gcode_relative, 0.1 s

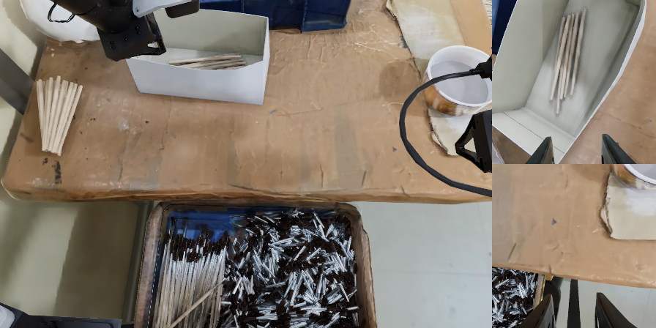R 269 -268 146, 33 8 -94, 20 -98 -1, 30. L 420 168 164, 37 -24 -90, -88 -39 -26, 33. Camera 59 10 553, 39 4 -92, 4 -100 -2

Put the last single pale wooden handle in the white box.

T1 G91 G1 X0.0 Y0.0 Z0.0 A0.0 B0.0 C0.0 S30.2
T2 G91 G1 X-2.2 Y1.2 Z1.5 A0.1 B-0.3 C0.3 S34.3
